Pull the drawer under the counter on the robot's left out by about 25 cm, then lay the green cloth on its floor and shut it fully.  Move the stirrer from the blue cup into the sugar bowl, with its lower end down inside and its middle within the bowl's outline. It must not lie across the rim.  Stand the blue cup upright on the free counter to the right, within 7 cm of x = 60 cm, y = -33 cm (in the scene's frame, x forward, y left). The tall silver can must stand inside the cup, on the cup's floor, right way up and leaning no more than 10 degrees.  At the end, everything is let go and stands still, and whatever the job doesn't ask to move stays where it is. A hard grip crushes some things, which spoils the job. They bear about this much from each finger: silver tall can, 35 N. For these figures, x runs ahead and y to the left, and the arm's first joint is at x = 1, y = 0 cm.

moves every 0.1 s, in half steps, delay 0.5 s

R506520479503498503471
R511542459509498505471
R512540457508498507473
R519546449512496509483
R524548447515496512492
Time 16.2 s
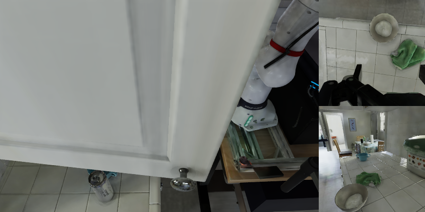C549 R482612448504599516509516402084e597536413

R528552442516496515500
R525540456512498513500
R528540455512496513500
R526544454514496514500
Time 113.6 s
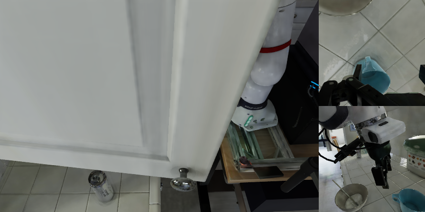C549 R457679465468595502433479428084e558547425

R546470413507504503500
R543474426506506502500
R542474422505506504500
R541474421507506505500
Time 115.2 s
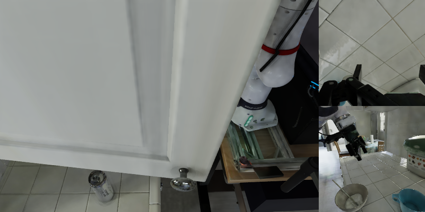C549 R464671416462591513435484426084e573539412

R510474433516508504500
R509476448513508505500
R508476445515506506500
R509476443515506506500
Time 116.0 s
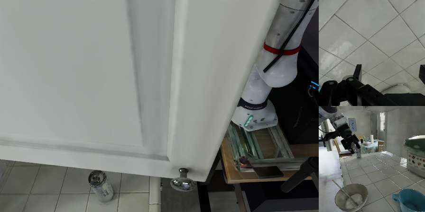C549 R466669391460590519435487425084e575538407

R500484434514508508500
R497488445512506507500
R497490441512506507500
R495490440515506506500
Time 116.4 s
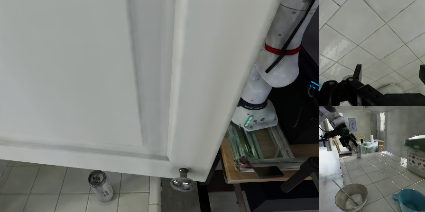C549 R468666378458588523435489425084e576538404

R493488429515506506500
R492490441512506507500
R493490440512506507500
R494488438514508508500
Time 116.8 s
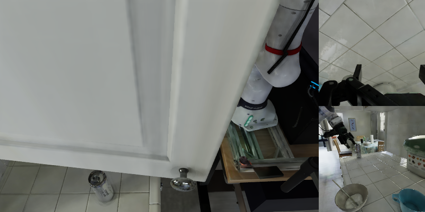C549 R468665368457587526435490425084e575539401

R493486429514508508500
R490488441512506509500
R490488436512506509500
R490488436514506509500
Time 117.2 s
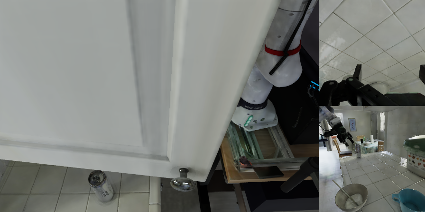C549 R469663354456585529435492424084e571540397

R489486427515506510500
R488486440514506509500
R486488435514506509500
R482488433517506511500
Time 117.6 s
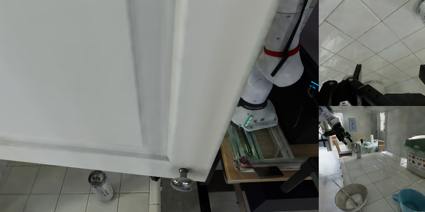C549 R469662344455583532435494424084e568542394

R480486424518506513500
R483488438515506512500
R467498445513506511500
R452502456511506511500
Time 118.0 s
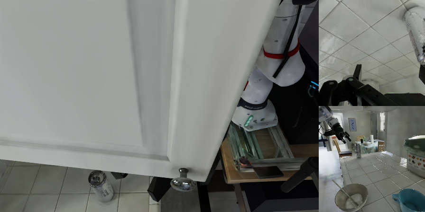C549 R470661332453581535435496424084e563546389

R444504466511508511500
R446506473512508509500
R450504479512506509500
R464498488510504508500
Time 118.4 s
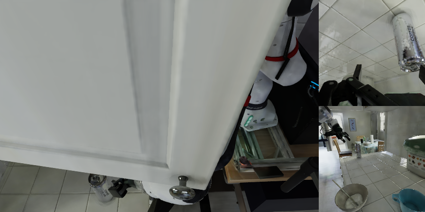C549 R469661320451578540435499424084e557551382

R467496496510504508500
R471492504510504508500
R469490508510502508500
R469490508512502509500
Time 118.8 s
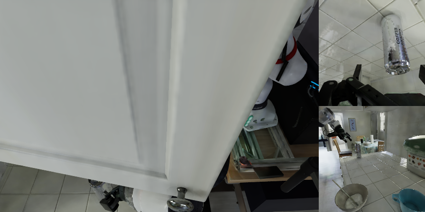C549 R464663315451577542434499424084e552556378

R471490508512502509500
R471492508512502509500
R476490508510502508500
R482488508510500508500
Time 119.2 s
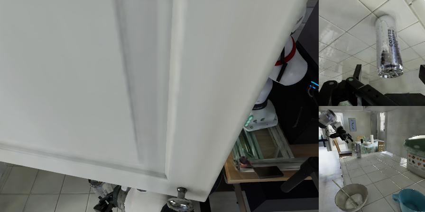C549 R460665312451576542434499425084e549560375

R486484510510500508500
R488482510511500506500
R489480511511502506500
R489480511511502506500
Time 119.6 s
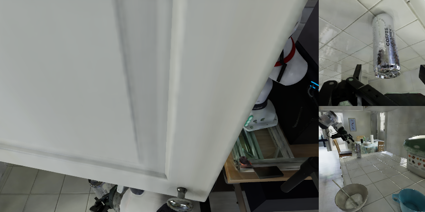C549 R457667312451576543433499426084e548562374

R493484508507500505500
R496492505
R499496504
R499498504
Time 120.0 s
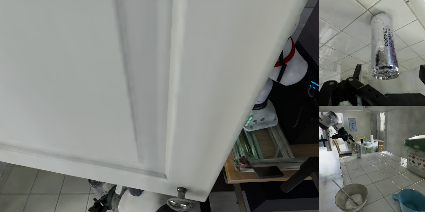C549 R457667312450575544433500426084e547563373

hold
hold
hold
hold
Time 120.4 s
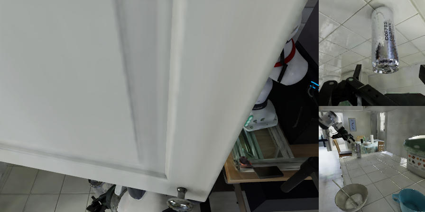C549 R456665313449573546433500426084e548563372

R487518512
R474536524
R465548531
R463558531
R463558524
R464556521494498500500
R471546515494498500500
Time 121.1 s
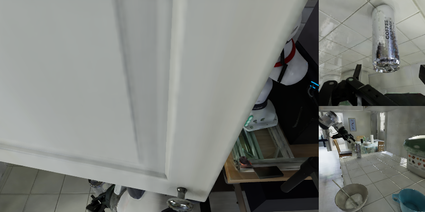C549 R455665314449572547433501426084e547563372

R475540510493500502500
R482530502491500501500
R487524495491500501500
R490518492491500501500
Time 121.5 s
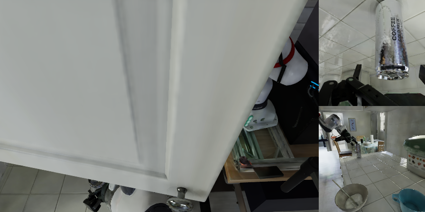C549 R450672320449571549433503426084e545566372

R493514491491500501500
R493514491491500501468
R494512493491500501468
R494514493491500501470
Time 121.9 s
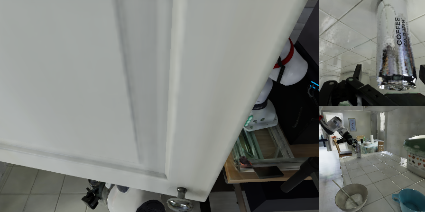C549 R447676323449570550433504426084e543568372

R495512496491500501480
R497508497496500500489
R501506498
R504472500
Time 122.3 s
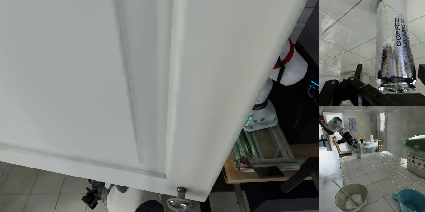C549 R446677323449571549433503426072e542568372

R505440498
R506410530498504499500
R506386564501506498500
R513404597501508496500
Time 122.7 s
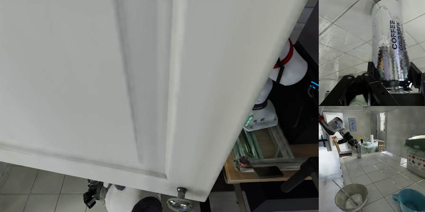C549 R445677322448572547433501426052e542568373

R522432617504510495500
R531460621505508493500
R536480593503506493500
R534484590501506492500
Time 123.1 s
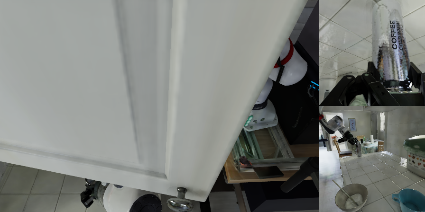C549 R443671323447572546433498426052e543566375

R531482593500506494500
R528478602500508496500
R528476585500506496500
R527476587500506496500
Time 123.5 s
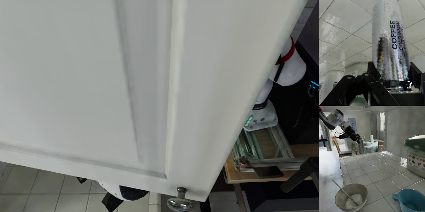C549 R441663336449571549429498429052e546559381

R528476590500508496500
R528476601500508496500
R526478583500506496500
R527476587500506496500
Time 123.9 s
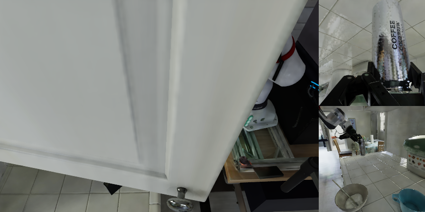C549 R442663350452571551427499432052e548555386

R526476589500506496500
R526476600500508496500
R525476582500506496500
R524476584500504496500
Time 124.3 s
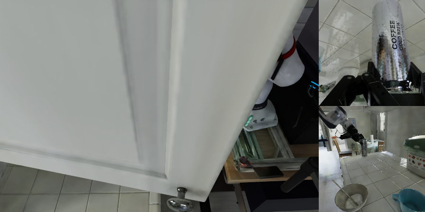C549 R442662362454571553424499435052e551552390

R525476586500504496500
R523476597501506496500
R523476579
R522476583501504496500
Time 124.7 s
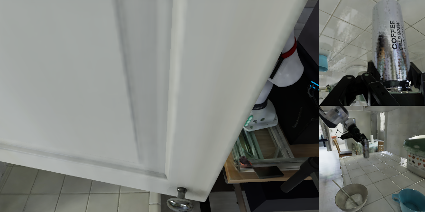C549 R442661374456571555421499439052e553549394

R521478585501504496500
R520478595501504498500
R519478580
R518478584501502498500
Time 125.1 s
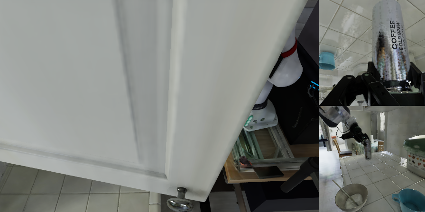C549 R442661386459572556419499442052e555547397

R519476586501504498500
R518476594503504497500
R518478577
R517478579503502499500
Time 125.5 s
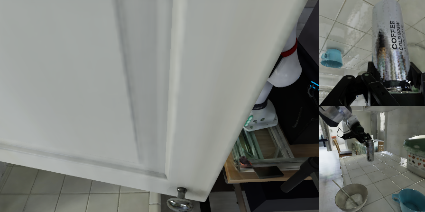C549 R442660398462572557416499445052e557546400

R516480583501504498500
R516480594
R516480577501502498500
R517480579503502499500
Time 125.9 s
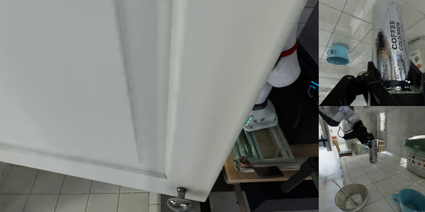C549 R442659409464572559414499448052e558545403

R516480581503504499500
R517480590501504498500
R515480574
R515482578501502498500
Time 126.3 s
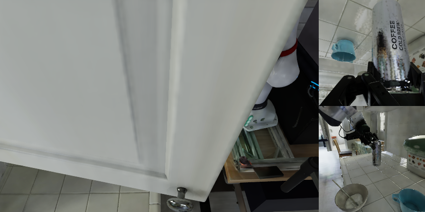C549 R442659422466572560413499452052e558545406

R515482580503504499500
R514482589503504497500
R514484571
R510484576501502498500
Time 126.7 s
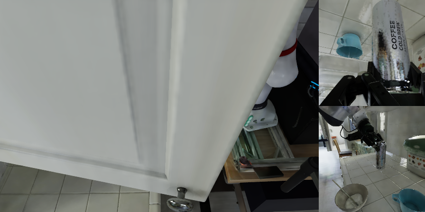C549 R442659433468572561411499455052e558545408

R506486581501504498500
R504486591501504498500
R500486575
R496488578503504499500
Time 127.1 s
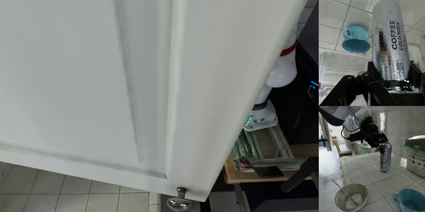C549 R443658447471572563409499458052e558544411

R493490581503504499500
R491492591503504499500
R491494576
R491494576501502496500
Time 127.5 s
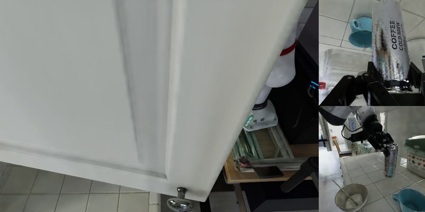C549 R444658458473573563408499461052e558545414

R489492569501502496500
R489492564501504496500
R491492558
R492494548
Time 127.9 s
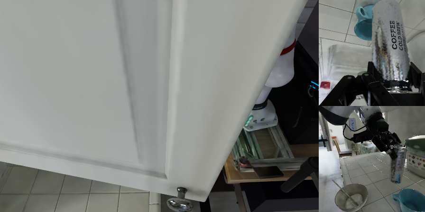C549 R444658468475572564406499465052e557545416

R494494534
R494494528498502499500
R493494523
R493492523
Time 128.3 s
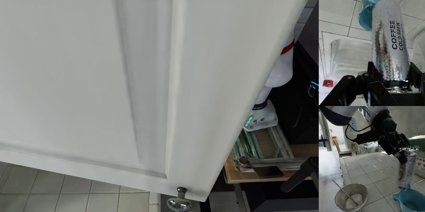C549 R444657478477572566406500467052e555547419

R495492526
R496492526499502497500
R496494526
R495494519
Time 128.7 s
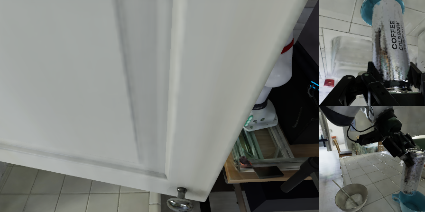C549 R444658484477572566405500468052e554548420

R495494513
R495494507
R496494505
R498492506
